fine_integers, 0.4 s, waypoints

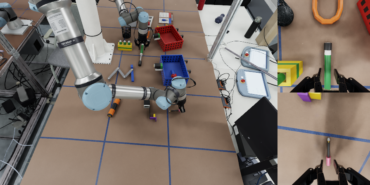R 682 -547 28, 26 3 -96, -17 99 -1, 39. L 383 61 25, -1 0 -100, 100 -4 -1, 46. Camera 416 -1124 1014, -3 58 -82, 100 6 1
68247,-54712,2834,-2401,28664,175,3941,38316,6111,2540,-22671,-21685,81,4648

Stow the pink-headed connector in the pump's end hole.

68399,-54546,1861,-2413,28685,194,4003,38316,6100,1694,-22613,-21692,79,4607
